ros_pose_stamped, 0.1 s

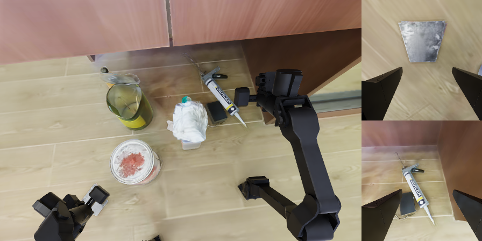R 322 -376 283, 68 -32 -67, -42 -91 0, 86. L 245 370 85, 7 5 -100, 45 -89 -1, 86. Camera 164 14 828, 31 -16 -94, -47 -88 -1
right_pose: {position: {x: 0.3224, y: -0.3756, z: 0.2828}, orientation: {x: 0.892, y: -0.195, z: 0.398, w: 0.090}}
right_gripper: {position: 0.0860}
left_pose: {position: {x: 0.2455, y: 0.3703, z: 0.0851}, orientation: {x: -0.972, y: -0.231, z: -0.042, w: 0.014}}
left_gripper: {position: 0.0856}

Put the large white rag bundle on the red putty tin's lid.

left_pose: {position: {x: 0.2468, y: 0.3572, z: 0.1418}, orientation: {x: -0.969, y: -0.234, z: -0.080, w: 0.029}}
left_gripper: {position: 0.0860}
